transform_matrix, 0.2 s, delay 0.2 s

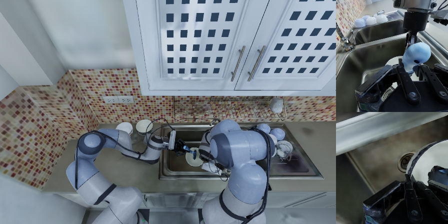R 404 -252 -11, 32 17 -93, 25 93 25, 5. L 435 -123 95, -9 -93 -35, -98 15 -16, 25. Camera -103 11 1077, 69 1 -72, 0 -100 -2
right matrix: -0.914 0.252 0.317 0.404 0.316 0.934 0.167 -0.252 -0.254 0.253 -0.933 -0.011; gripper: 0.005
left matrix: -0.200 -0.976 -0.086 0.435 -0.328 0.149 -0.933 -0.123 0.923 -0.159 -0.350 0.095; gripper: 0.025

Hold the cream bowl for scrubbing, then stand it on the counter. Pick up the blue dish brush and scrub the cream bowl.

right gripper: 0.000
left matrix: -0.200 -0.975 -0.095 0.406 -0.335 0.159 -0.929 -0.097 0.921 -0.153 -0.359 0.156; gripper: 0.000
